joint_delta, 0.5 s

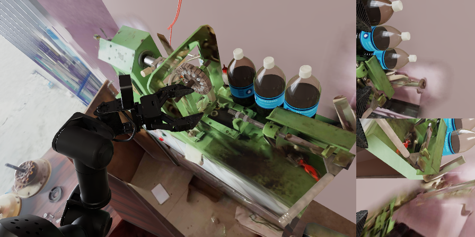R joints 19 -7 -27 -154 18 71 58, 374 -329 290, 78 23 -59, 28 -96 -1, 95. L joints -14 19 10 -141 8 73 -51, 503 148 440, 69 -67 -29, -70 -72 1, 84. Camera 210 -136 961, 34 49 -80, 49 -82 -30

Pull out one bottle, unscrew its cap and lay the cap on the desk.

L307419331750424475642480
